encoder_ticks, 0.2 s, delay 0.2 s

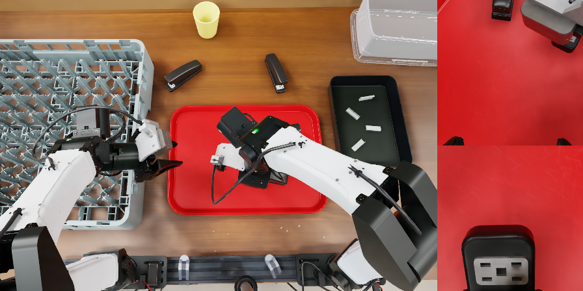R joints 40 102 63 -53 2 -34, 226 -61 54, -2 -4 -100, 96 -28 -1, 29. L joints 7 85 41 -36 57 73, 258 130 123, 18 -83 -53, -96 -27 9, 46. Camera 64 30 785, 31 0 -95, -2 -100 0
2501,3209,2764,1450,2071,1664,29,2126,3011,2517,1641,2696,2880,46

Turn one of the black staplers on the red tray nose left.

2493,3259,2785,1488,2064,1493,0,2112,3071,2576,1580,2725,2996,46
